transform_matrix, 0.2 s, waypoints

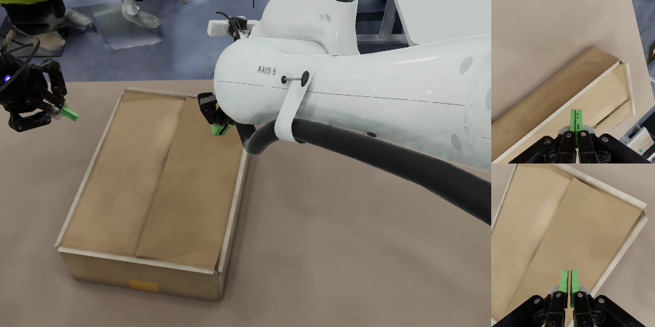R 499 -52 174, 17 40 -90, 32 -89 -34, 6. L 539 204 165, 23 -47 -85, 74 -48 47, 0. Camera -99 -88 826, 62 -1 -78, -1 -100 0
right matrix: 0.930 0.322 0.174 0.499 0.231 -0.885 0.404 -0.052 0.285 -0.336 -0.898 0.174; gripper: 0.006
left matrix: 0.634 0.737 0.234 0.539 0.736 -0.483 -0.474 0.204 -0.236 0.473 -0.849 0.165; gripper: 0.000

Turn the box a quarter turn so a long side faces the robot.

right matrix: 0.904 0.366 0.221 0.489 0.261 -0.881 0.394 -0.080 0.339 -0.298 -0.892 0.172; gripper: 0.000
left matrix: 0.634 0.737 0.235 0.539 0.736 -0.482 -0.475 0.204 -0.237 0.474 -0.848 0.165
